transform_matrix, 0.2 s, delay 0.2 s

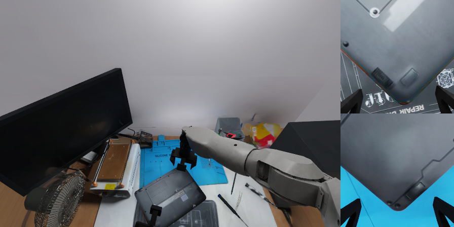R 597 -17 38, -22 5 -97, 23 97 0, 89. L 302 117 35, 38 -8 -92, -22 -97 -1, 89. Base. Camera 157 61 875, 71 -1 -71, 0 -100 2
right matrix: -0.948 0.231 -0.217 0.597 0.225 0.973 0.055 -0.017 0.224 0.003 -0.975 0.038; gripper: 0.089
left matrix: 0.897 -0.224 0.381 0.302 -0.211 -0.974 -0.078 0.117 0.388 -0.011 -0.921 0.035; gripper: 0.089
base: 0.000 0.000 0.000

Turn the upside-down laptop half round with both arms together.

right matrix: -0.948 0.231 -0.217 0.597 0.225 0.973 0.054 -0.017 0.223 0.003 -0.975 0.028
left matrix: 0.894 -0.222 0.390 0.306 -0.208 -0.975 -0.078 0.117 0.398 -0.011 -0.918 0.028
